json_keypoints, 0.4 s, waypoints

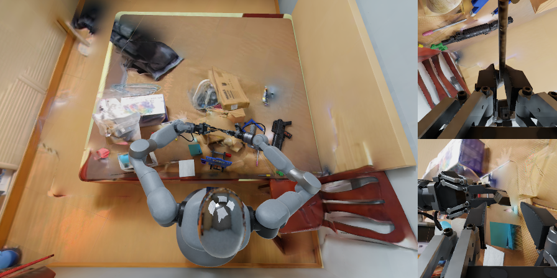R 544 -32 258, 36 80 -48, 24 -57 -78, 40. L 559 11 234, 16 -92 -36, 93 2 37, 12. Camera 68 44 1454, 32 2 -95, 8 -100 1
{"right": {"points": [500.7, -128.1, 315.5, 537.0, -14.9, 281.5, 551.2, -49.1, 234.9]}, "left": {"points": [539.3, 121.5, 277.0, 573.8, 11.7, 239.4, 544.1, 11.0, 227.6]}}

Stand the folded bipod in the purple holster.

{"right": {"points": [510.1, -105.3, 299.2, 546.3, 7.8, 264.8, 560.4, -26.6, 218.2]}, "left": {"points": [539.1, 121.5, 276.8, 568.2, 11.5, 237.2, 549.6, 11.1, 229.8]}}
